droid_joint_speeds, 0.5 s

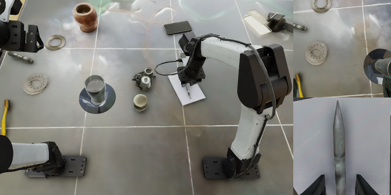R joints 21 118 82 -56 0 11, 348 -179 19, -1 -1 -100, 17 -99 0, 35. L joints 12 78 99 -83 6 12, 283 356 312, 49 1 -87, -2 -100 -2, 98. Camera -84 25 720, 46 -4 -89, 1 -100 4

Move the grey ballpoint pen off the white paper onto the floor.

[0.00, -0.01, -0.02, 0.02, 0.00, 0.00, 1.00, 0.00, 0.00, 0.00, 0.00, 0.00, 0.00, 0.00]
